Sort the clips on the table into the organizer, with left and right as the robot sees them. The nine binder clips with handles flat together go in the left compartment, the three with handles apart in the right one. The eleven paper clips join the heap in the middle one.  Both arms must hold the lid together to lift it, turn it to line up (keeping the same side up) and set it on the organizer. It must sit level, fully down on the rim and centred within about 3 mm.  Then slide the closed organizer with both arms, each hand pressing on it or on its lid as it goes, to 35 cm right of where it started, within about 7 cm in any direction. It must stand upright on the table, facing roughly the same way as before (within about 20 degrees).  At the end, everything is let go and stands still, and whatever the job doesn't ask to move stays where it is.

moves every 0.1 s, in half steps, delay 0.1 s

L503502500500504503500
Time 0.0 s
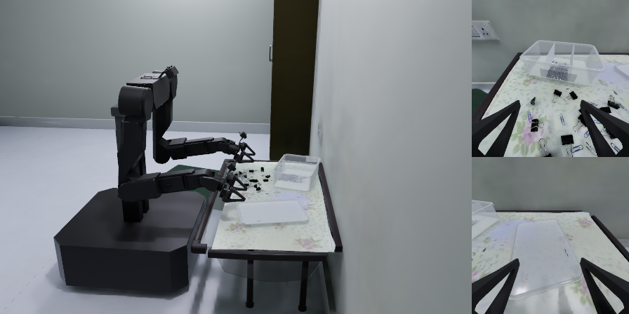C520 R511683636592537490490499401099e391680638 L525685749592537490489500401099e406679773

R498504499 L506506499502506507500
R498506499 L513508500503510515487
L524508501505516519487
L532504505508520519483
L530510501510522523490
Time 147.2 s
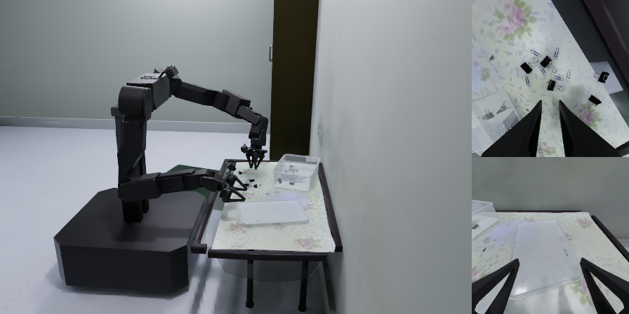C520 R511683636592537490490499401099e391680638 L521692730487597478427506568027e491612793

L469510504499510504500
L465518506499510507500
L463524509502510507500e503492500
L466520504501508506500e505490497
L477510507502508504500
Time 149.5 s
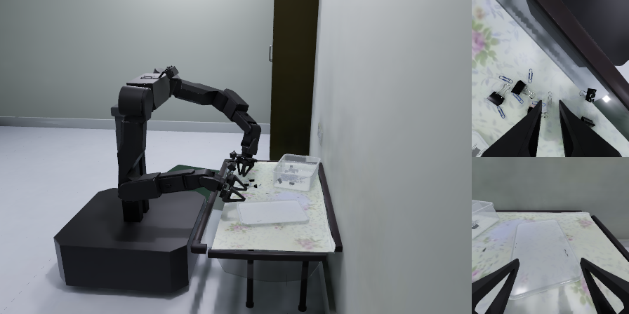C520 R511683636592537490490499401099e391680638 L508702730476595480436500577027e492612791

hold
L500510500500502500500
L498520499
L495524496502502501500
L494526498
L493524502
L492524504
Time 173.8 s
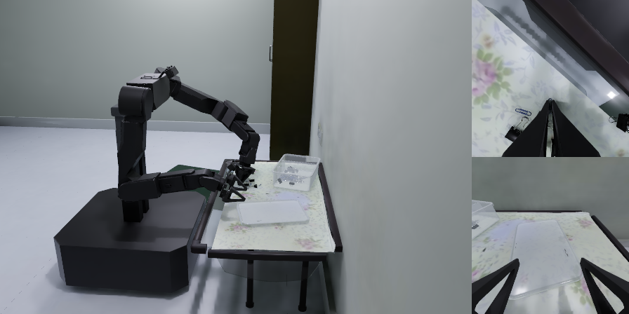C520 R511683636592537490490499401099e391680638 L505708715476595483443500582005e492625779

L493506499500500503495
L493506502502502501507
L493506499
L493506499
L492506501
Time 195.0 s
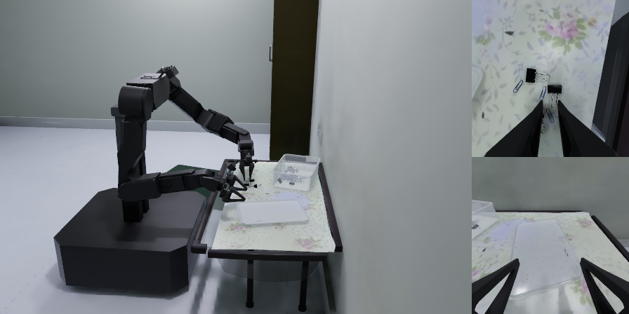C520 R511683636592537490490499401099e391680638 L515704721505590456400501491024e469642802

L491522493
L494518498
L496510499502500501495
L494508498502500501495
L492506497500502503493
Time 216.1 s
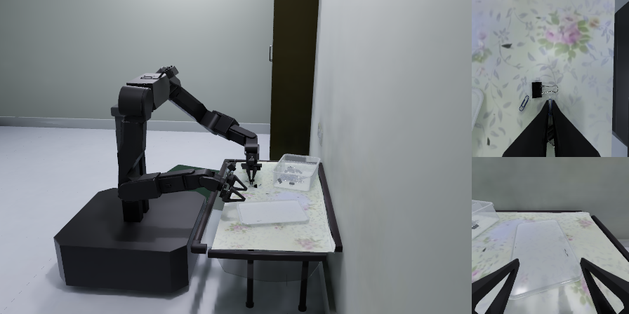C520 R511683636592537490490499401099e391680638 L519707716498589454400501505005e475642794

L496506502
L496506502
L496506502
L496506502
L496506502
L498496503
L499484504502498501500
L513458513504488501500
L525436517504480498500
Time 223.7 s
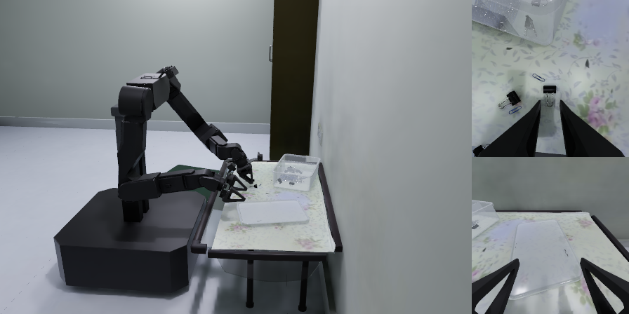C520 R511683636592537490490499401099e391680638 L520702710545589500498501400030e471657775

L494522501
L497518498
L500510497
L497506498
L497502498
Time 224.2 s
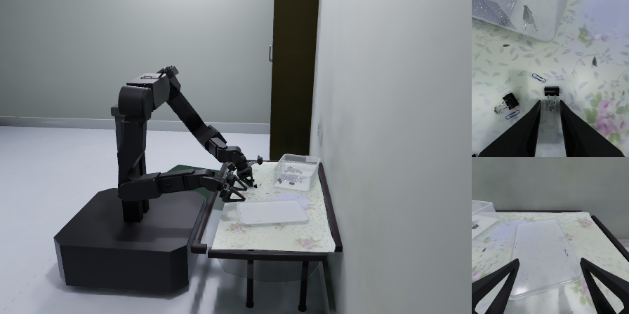C520 R511683636592537490490499401099e391680638 L520706711545589501498502400030e469658774

L498502496
L497502495
L497508498
L498512499
L499512502
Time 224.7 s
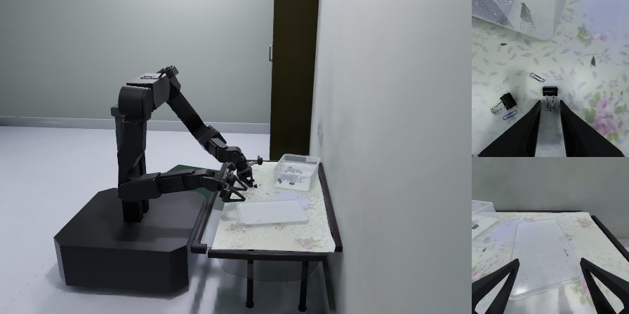C520 R511683636592537490490499401099e391680638 L520706710544590500498501400030e469659774

L499506502499500502495
L500502500497500500495
L499502502500500500493
L498502503500500500493
L499502502500500500493
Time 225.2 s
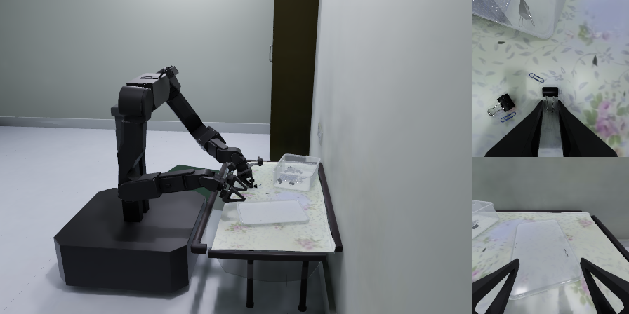C520 R511683636592537490490499401099e391680638 L520707710544590499498500400022e468660774

L496502502500500500493
L497502500500500500493
L497502500500500500494
L497502500500500500495
L497502500502500501495
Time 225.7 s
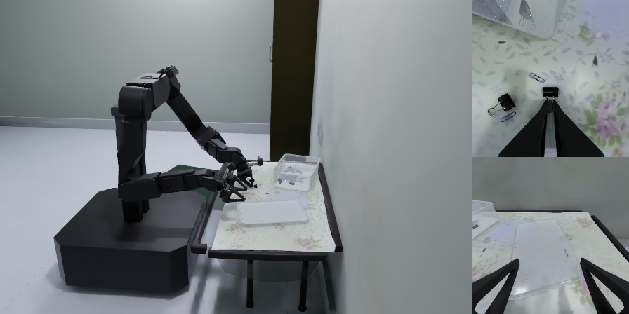C520 R511683636592537490490499401099e391680638 L520707710545590499499500400009e468660774

L499502502502500501495
L502500501500500500495
L502500501500500500495
L500500503500500500506
hold
hold
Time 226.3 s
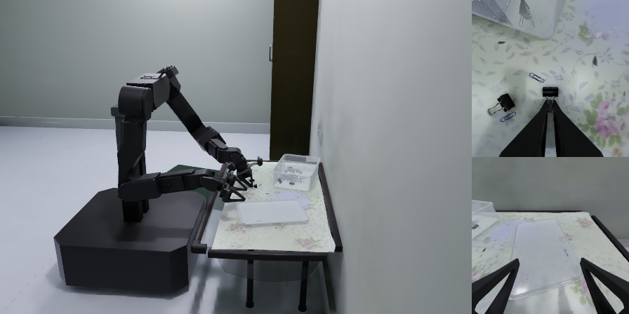C520 R511683636592537490490499401099e391680638 L520707710545590499498500400008e468660774

hold
L500490500
L500478500
L504460498
L510446497
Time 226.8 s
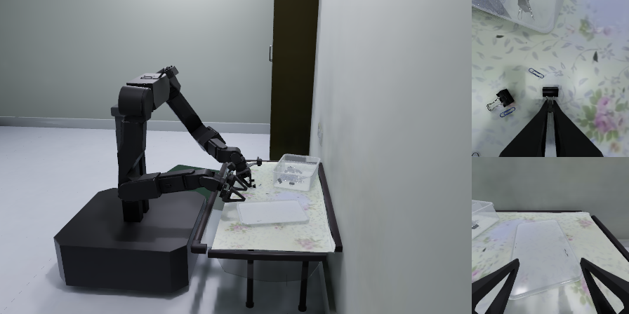C520 R511683636592537490490499401099e391680638 L517707710541591499499499400008e468659774

L524448501500502490500
L526464503500502490500
L516482505
L515486507
L516484505
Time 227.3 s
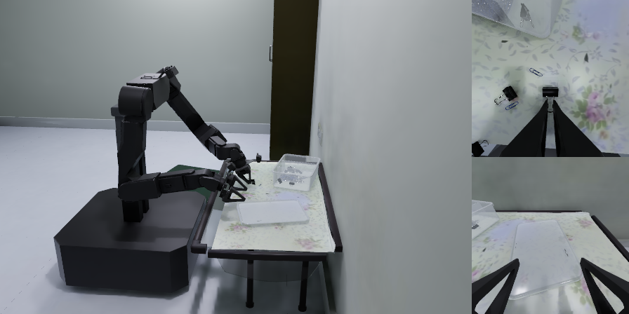C520 R511683636592537490490499401099e391680638 L517702709541591498498499400009e470657774

L516484505
L515484504
L509490502
L503498500
L500500500
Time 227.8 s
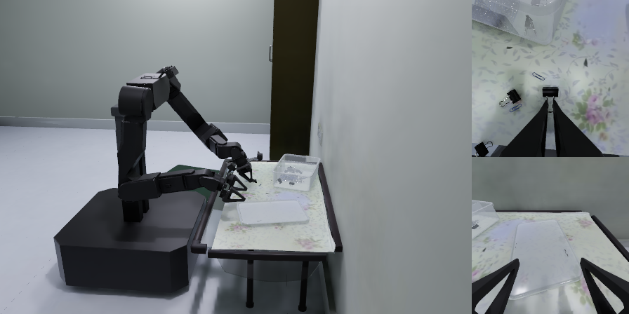C520 R511683636592537490490499401099e391680638 L519701710543590499498499400009e472656776

hold
L506490505
L510480510
L530458529500504500500
L545444546500510503500
L562434567500508503500
L573428575499506502500
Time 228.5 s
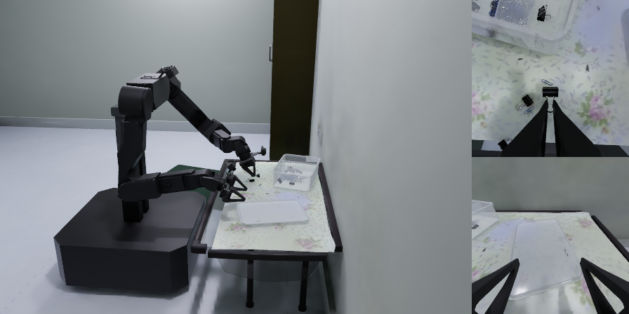C520 R511683636592537490490499401099e391680638 L524693716541591497492501400009e475650782

L563438565497506500500
L555450556497504500500
L544462548498504503500e515448540
L532474533e516456525
L542478546504502498500
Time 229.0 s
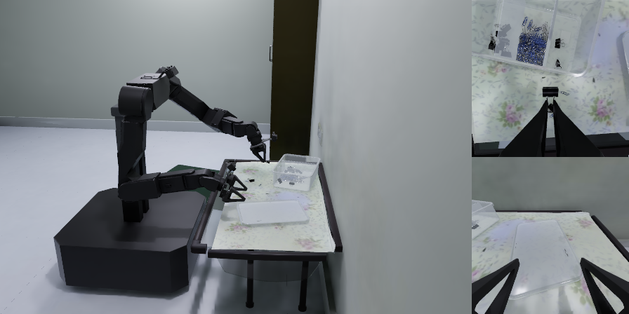C520 R511683636592537490490499401099e391680638 L537681729538592492485498401009e478637795

L538494545502508504500
L552492564502502504500
L542486551
L542490546499496502500
L544502545499504504500
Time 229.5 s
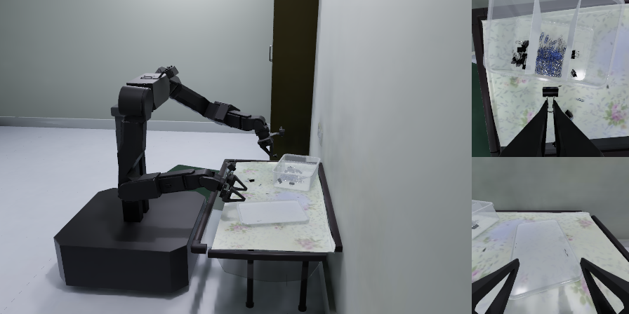C520 R511683636592537490490499401099e391680638 L546678739536593492478500402009e479630801

L558500569500500503500
L544494558
L544496550500496503500
L551500542499504504500
L560498553499500502500
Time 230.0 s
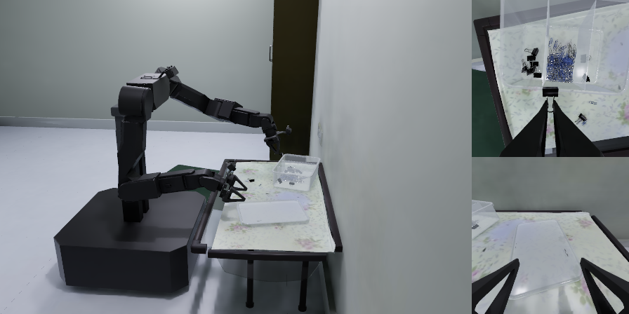C520 R511683636592537490490499401099e391680638 L555678749533594491471501404009e480625803

L566502542498500503500
L569512532499502504500
L550510517
L533530493498500506500
L528556484498506506500
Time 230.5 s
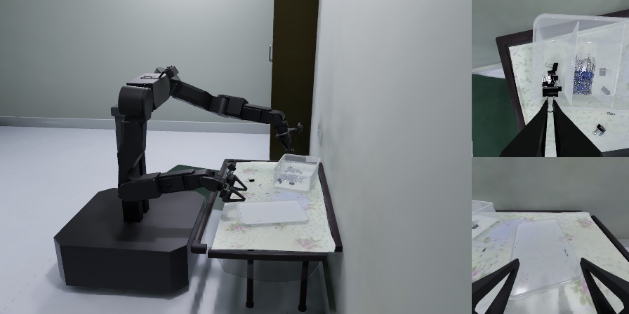C520 R511683636592537490490499401099e391680638 L570678760533594491469501405009e485620799

L527570485499502507500
L521572489501502506500
L516562492
L512552494501498506500
L508530493
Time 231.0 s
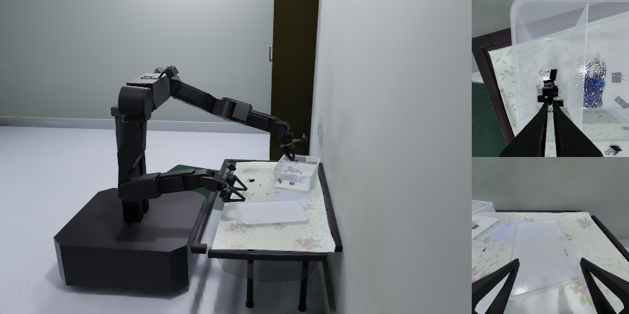C520 R511683636592537490490499401099e391680638 L575693757530595488464499407009e491622787

L508514493
L503508492500500500514
L501508488500500500508
L497498485
L492490484
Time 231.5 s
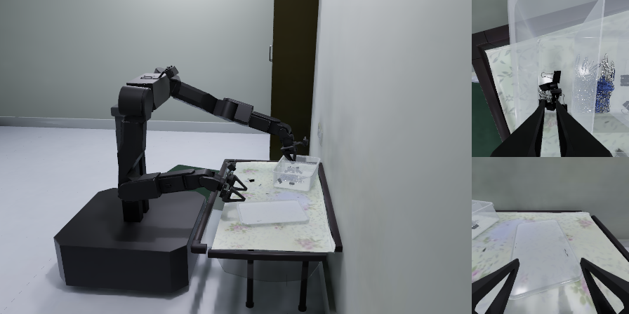C520 R511683636592537490490499401099e391680638 L576695758529595489466500406017e492621785

L484462488
L477440497
L459436506495508496500
L443440491492514494500
L424474470492522494509
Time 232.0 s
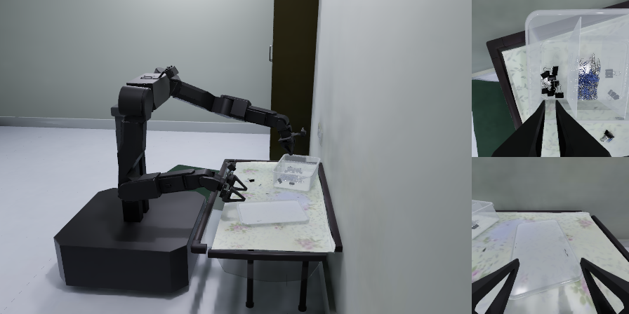C520 R511683636592537490490499401099e391680638 L572682759531595490464502407017e488620795

L415500459492526494509
L415510459491524495505e447540547
L420514460491524493500e448538540
L426518462489524491500
L423522465492524494500
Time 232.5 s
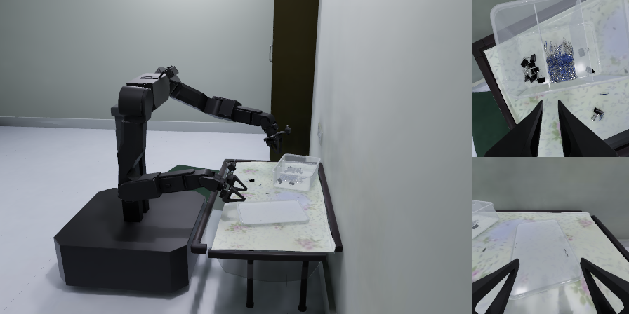C520 R511683636592537490490499401099e391680638 L555680752534591478446500416024e476625808

L451516479495514496500
L450524476494514498500
L444532471492520494500
L425548472492522497500
L444538484497514500500
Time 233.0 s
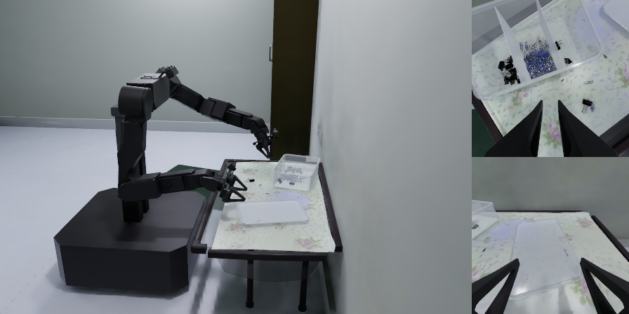C520 R511683636592537490490499401099e391680638 L543684745537587467433501426024e470628814

L445536479497516500500
L441536471492520497500
L424552473493520499500e464530510
L438546484496514502500e471526508
L451534482493512502500
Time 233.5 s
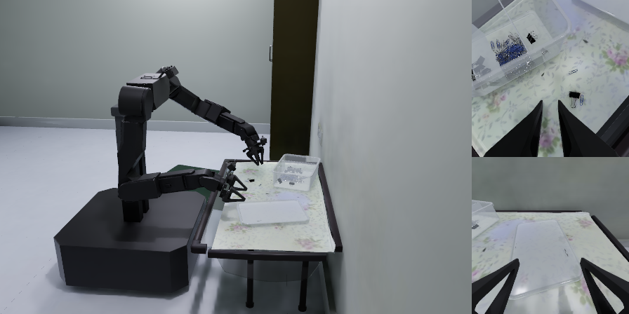C520 R511683636592537490490499401099e391680638 L530692739534584458422501438024e464631816

L466522486494510498500
L463528489496510499500
L459534491496510502500
L462532493498506503500
L471526495499504502500
